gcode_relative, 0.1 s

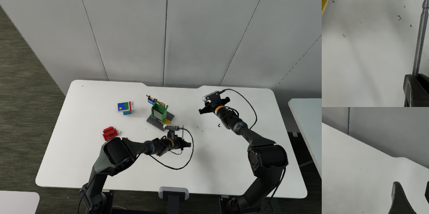R 503 -206 200, 81 22 -54, 39 -89 22, 31. L 308 -71 85, 45 -54 -71, -29 -84 46, 5. Camera -80 48 1042, 53 0 -85, 4 -100 3

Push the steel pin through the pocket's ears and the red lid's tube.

T1 G91 G1 X-6.9 Y4.1 Z-10.2 A-1.2 B3.7 C0.2 S29.8
T2 G91 G1 X0.7 Y3.2 Z1.7 A-2.5 B1.2 C2.8 S0.0
